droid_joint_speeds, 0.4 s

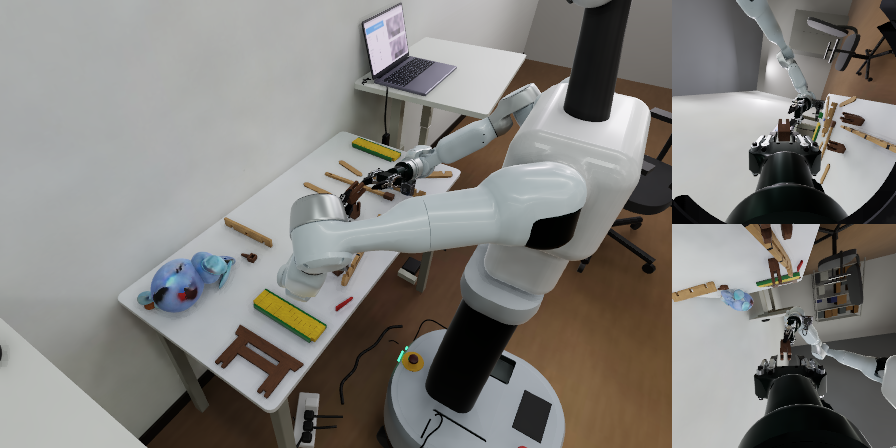R joints -17 39 -53 77 -95 -32 61, 448 -48 247, 17 96 24, -97 13 19, 45. L joints -21 -52 113 -78 26 -33 -73, 461 28 250, 16 -98 14, -21 -17 -96, 30. Camera -2 800 962, 41 -62 -67, -84 -55 0

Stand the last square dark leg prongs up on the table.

[-0.08, 0.01, 0.11, 0.00, -0.04, 0.03, 0.01, 0.45, 0.10, 0.02, -0.14, -0.04, -0.01, 0.02, 0.05, 1.00]
